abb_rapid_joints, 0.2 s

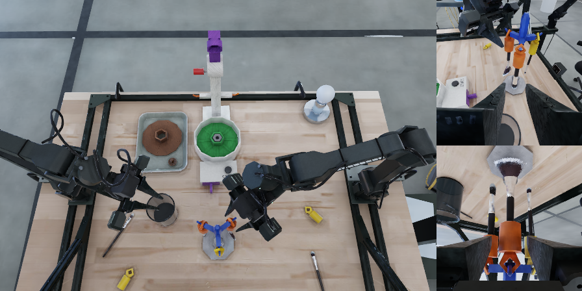R joints 10 95 72 -23 -19 -18, -130 -31 193, -42 61 -67, -82 -58 -1, 45. L joints -19 51 44 -22 -3 -1, -93 166 245, -24 -85 -47, -96 27 0, 24. Camera -294 4 1020, 42 1 -91, 0 -100 -1
T_ROB_R: MoveAbsJ [9.8,94.6,71.9,-22.7,-18.6,-18.1], vmax, fine, tool0;
T_ROB_R: g_MoveTo 44.6;
T_ROB_L: MoveAbsJ [-19.0,50.6,43.6,-22.2,-2.7,-1.2], vmax, fine, tool0;
T_ROB_L: g_MoveTo 23.7;

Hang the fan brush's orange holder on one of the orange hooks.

T_ROB_R: MoveAbsJ [10.2,95.4,71.9,-21.8,-18.4,-17.8], vmax, fine, tool0;
T_ROB_R: g_MoveTo 45.5;
T_ROB_L: g_MoveTo 24.3;
